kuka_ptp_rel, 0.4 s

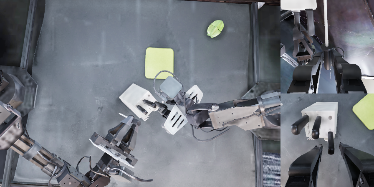R joints 15 -9 32 -31 44 72, -29 -84 144, 23 49 -84, 80 -58 -12, 30. L joints -38 30 7 90 97 -90, -89 9 211, 84 -54 9, 39 71 59, 15. Camera -164 -12 973, 20 1 -98, 6 -100 1

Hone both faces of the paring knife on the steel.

R: PTP_REL {A1 -0.48, A2 0.89, A3 0.07, A4 -0.32, A5 -1.05, A6 0.16}
R: GRIP(30.4)
L: GRIP(0.0)
